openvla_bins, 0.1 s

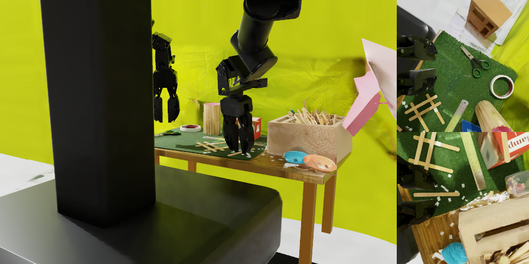R 127 50 1161, 12 94 31, 67 16 -72, 22. L -110 -45 1271, 0 94 34, 100 1 -3, 19. Camera 310, 0 -98 -21

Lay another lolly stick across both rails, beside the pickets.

128 128 128 128 128 128 67 128 128 128 128 128 128 60
